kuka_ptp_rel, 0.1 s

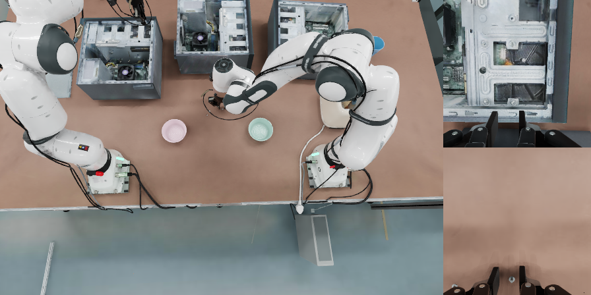R joints 47 29 13 -121 -9 149 66, 284 -27 15, -1 0 -100, 1 -100 0, 26. L joints -15 22 -4 -95 1 117 -109, 630 330 229, 0 0 -100, 100 1 0, 26. Camera -237 2 1144, 26 -2 -97, -3 -100 1

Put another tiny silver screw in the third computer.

R: GRIP(25.6)
L: GRIP(26.1)
